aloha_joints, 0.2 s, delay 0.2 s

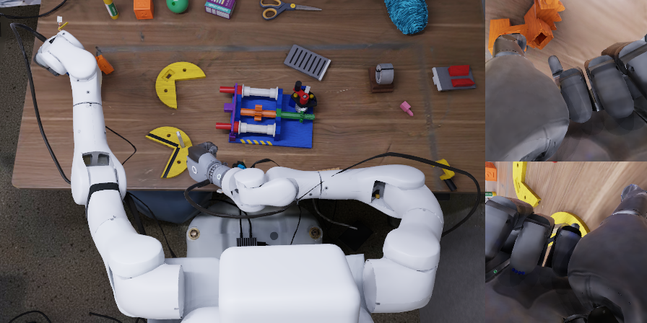R joints -13 -29 -88 -124 -88 7 58, 372 130 65, 64 -28 -71, -41 -91 -1, 72, tips -66 -128 232, -65 -212 231, -25 -142 130, -7 -151 124, 12 -154 121. L joints 15 29 11 -60 66 44 -55, 648 511 108, -8 -25 -97, 32 91 -26, 36, tips -55 142 227, -55 188 228, -20 146 129, -1 148 123, 18 153 118. Camera -14 54 1279, 29 -1 -96, -2 -100 0
[0.254, 0.508, 0.196, -1.050, 1.152, 0.764, -0.962, 0.38, -0.055, 0.142, 0.227, -0.055, 0.188, 0.228, -0.020, 0.146, 0.129, -0.001, 0.148, 0.123, 0.018, 0.153, 0.118, -0.227, -0.500, -1.531, -2.157, -1.535, 0.125, 1.005, 0.74, -0.066, -0.128, 0.232, -0.065, -0.212, 0.231, -0.025, -0.142, 0.130, -0.007, -0.151, 0.124, 0.012, -0.154, 0.121]

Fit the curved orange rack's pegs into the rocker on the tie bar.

[0.236, 0.492, 0.195, -0.989, 1.139, 0.746, -0.913, 0.41, -0.055, 0.142, 0.227, -0.055, 0.188, 0.228, -0.020, 0.146, 0.129, -0.001, 0.148, 0.123, 0.018, 0.153, 0.118, -0.227, -0.500, -1.531, -2.157, -1.536, 0.125, 1.005, 0.78, -0.066, -0.128, 0.232, -0.065, -0.211, 0.231, -0.025, -0.142, 0.130, -0.007, -0.150, 0.124, 0.012, -0.154, 0.121]
